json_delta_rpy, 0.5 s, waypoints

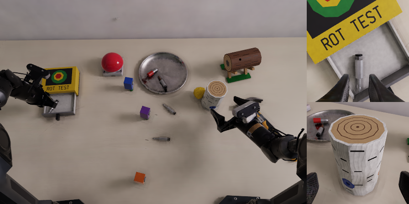R 352 -255 87, 80 44 -41, 47 -88 -1, 94. L 393 387 77, 22 -13 -97, -47 -88 1, 23. Camera 1 1 876, 43 0 -90, -2 -100 0

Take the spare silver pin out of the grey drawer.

{"right": {"position": {"x": 3.9, "y": 1.9, "z": 4.9}, "rotation": {"roll": 0.2, "pitch": -1.3, "yaw": 0.3}}, "left": {"position": {"x": 0.0, "y": 0.1, "z": 0.1}}}
